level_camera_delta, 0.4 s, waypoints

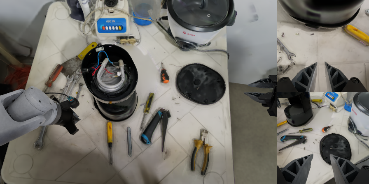R 322 645 266, -59 71 39, 55 1 83, 28. L -223 847 232, 27 95 16, 61 -4 -80, 12. Camera 909, 0 93 37, 100 0 0

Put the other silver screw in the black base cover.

R500500500500500500499 L403509636487519529499
